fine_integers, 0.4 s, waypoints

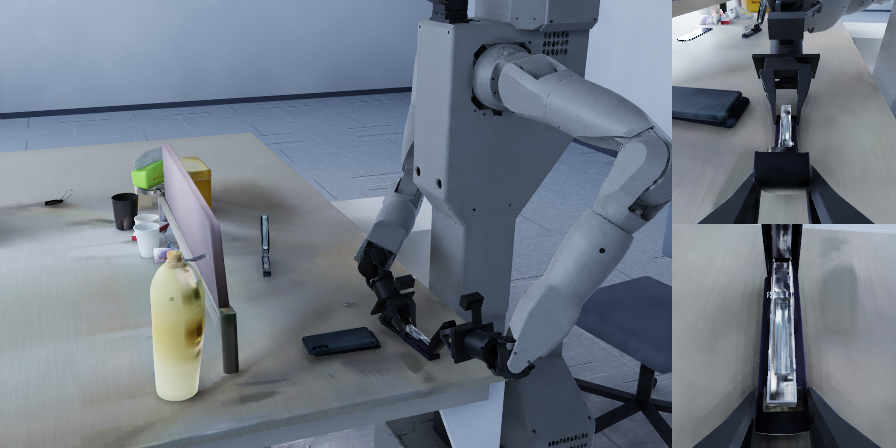R 288 223 15, -11 83 -55, 99 12 -1, 31. L 269 383 92, 13 -97 -20, -99 -13 0, 27. Camera 1019 1694 887, -33 -88 -34, -94 35 0
28755,22256,1464,-15089,-17029,-8005,3106,26872,38316,9169,14620,-12850,11962,2732

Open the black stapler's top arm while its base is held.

28755,22256,1464,-15089,-17029,-8005,0,26847,38088,9253,14646,-13056,11832,2387
